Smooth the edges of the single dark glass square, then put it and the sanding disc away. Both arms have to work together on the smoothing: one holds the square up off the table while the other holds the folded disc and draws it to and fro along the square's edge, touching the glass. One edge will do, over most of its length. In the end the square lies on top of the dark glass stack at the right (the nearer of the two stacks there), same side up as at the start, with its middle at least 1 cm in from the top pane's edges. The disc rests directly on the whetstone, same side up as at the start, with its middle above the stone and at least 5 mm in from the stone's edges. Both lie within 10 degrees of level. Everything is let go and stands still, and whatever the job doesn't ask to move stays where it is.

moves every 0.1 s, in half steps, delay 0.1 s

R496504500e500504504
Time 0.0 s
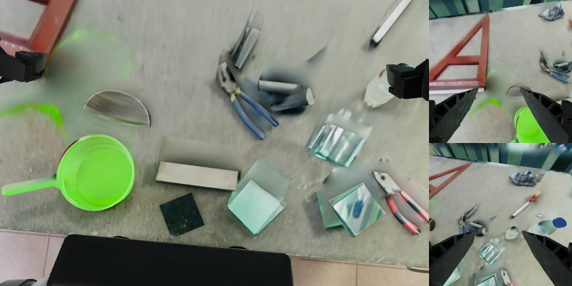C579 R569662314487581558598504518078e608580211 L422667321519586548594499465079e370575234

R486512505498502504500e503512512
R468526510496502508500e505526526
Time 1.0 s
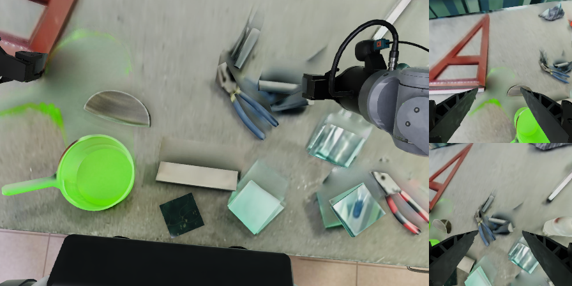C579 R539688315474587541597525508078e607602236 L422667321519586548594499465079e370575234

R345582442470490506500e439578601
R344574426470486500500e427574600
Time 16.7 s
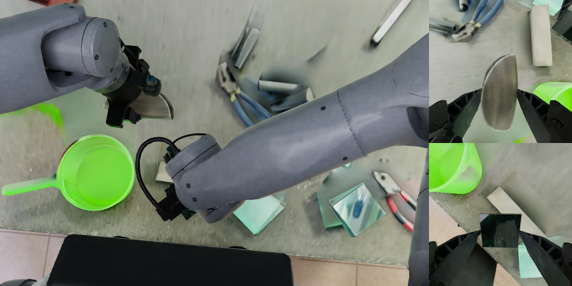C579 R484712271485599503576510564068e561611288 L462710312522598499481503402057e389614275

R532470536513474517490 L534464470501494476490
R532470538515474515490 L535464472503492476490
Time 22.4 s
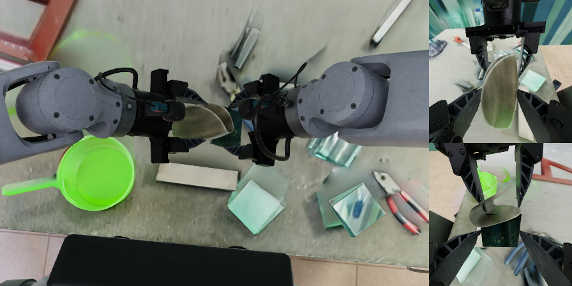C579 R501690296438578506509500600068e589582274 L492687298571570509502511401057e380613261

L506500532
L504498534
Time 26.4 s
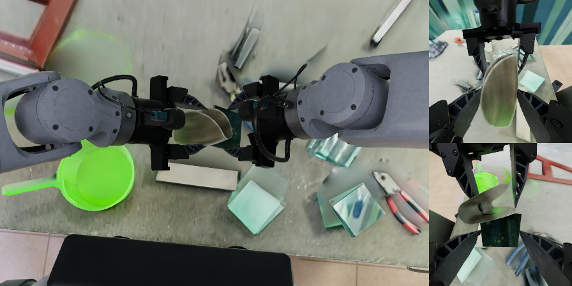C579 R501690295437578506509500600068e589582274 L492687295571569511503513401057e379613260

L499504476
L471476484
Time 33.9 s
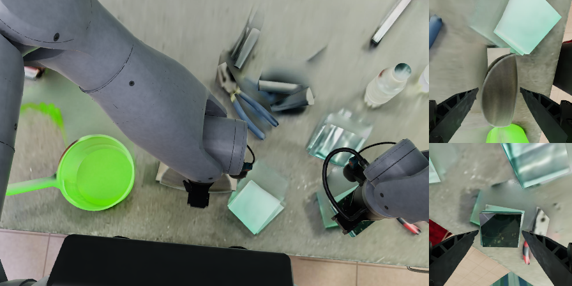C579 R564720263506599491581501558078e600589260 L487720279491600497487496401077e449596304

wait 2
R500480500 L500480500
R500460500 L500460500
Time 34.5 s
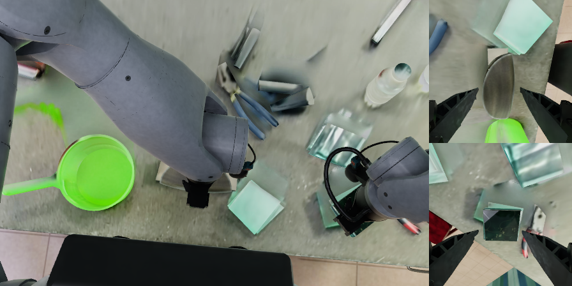C579 R564715262506599490581501559078e602585256 L486715279491600496488495401077e448591304

R524404507 L474404507e482392495
R539404510 L458404510
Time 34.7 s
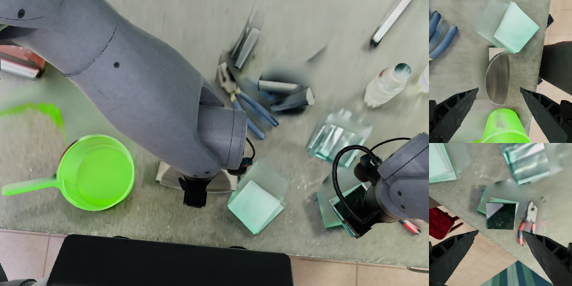C579 R566706261507599489580501560078e605579248 L485706279491600496488495401077e446582304

R523442517506504502500e501444450 L470442508
R509474522506502502500e496468492 L490480505
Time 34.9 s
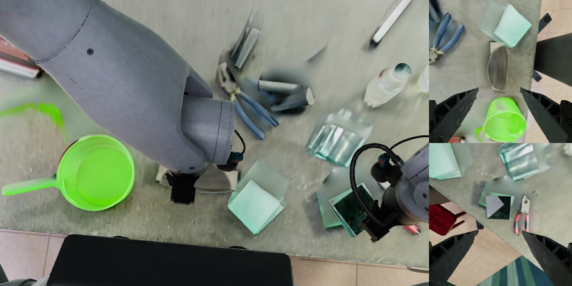C579 R569698260506599489581502559078e606574240 L481698280491600497487496401077e443574303

R505492510
hold
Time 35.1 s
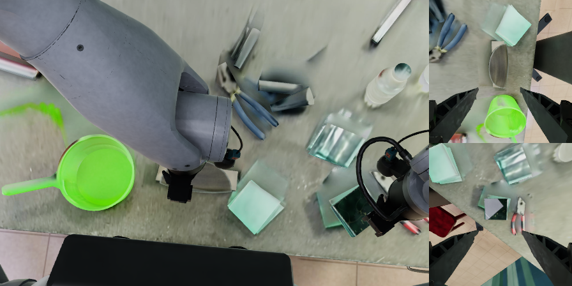C579 R570696262505599490581502559078e606571239 L481696280491600497487496401077e441572303

hold
hold
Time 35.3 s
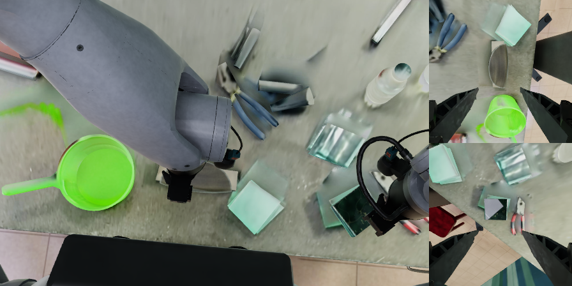C579 R570696262505599491581502559078e606571239 L481696280491600497487496401077e441572303

hold
hold
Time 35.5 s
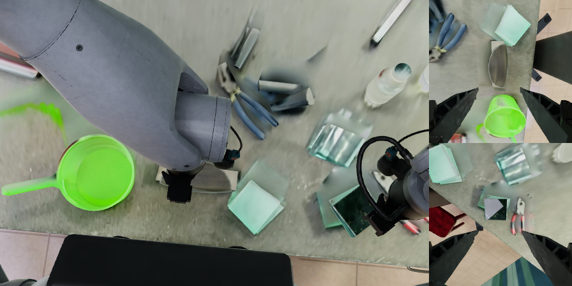C579 R570696262505599491581502559078e606571239 L480696280491600497488496401077e441572303

hold
hold
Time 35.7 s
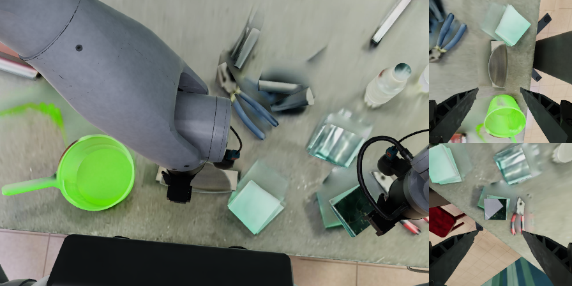C579 R570696262505599491581501559078e606571239 L480696280491600497487496401077e441572303

hold
hold
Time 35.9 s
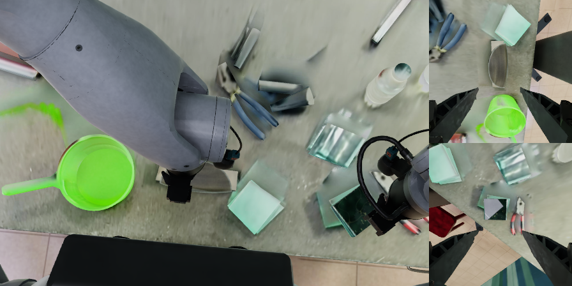C579 R570696262505599491581501559078e606571239 L480696280491600497487496401077e441572303

hold
hold
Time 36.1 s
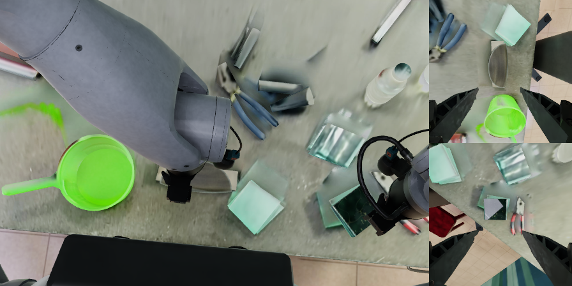C579 R570696262505599491581501559078e606571239 L480696280491600497487496401077e441572303

hold
hold
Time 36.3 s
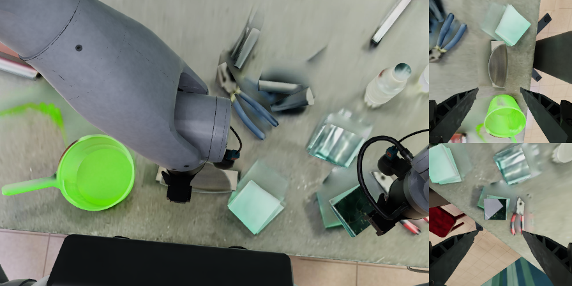C579 R570696262505599491581501559078e606571239 L480696280491600497487496401077e441572303

done
